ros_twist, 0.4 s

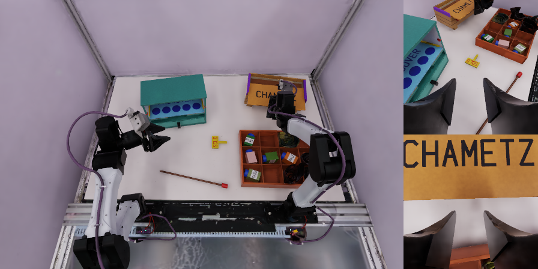R 448 -291 95, 79 -14 -59, -16 -99 3, 46. L 236 185 262, 48 -87 -14, -87 -49 1, 43. Camera -159 29 954, 49 3 -87, 1 -100 -2

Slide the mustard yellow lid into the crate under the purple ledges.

right_twist: {linear: {x: -0.001, y: 0.001, z: 0.000}, angular: {x: 0.00, y: -0.01, z: 0.00}}
right_gripper: {position: 0.046}
left_twist: {linear: {x: 0.000, y: 0.000, z: 0.000}, angular: {x: 0.00, y: 0.00, z: 0.00}}
left_gripper: {position: 0.044}
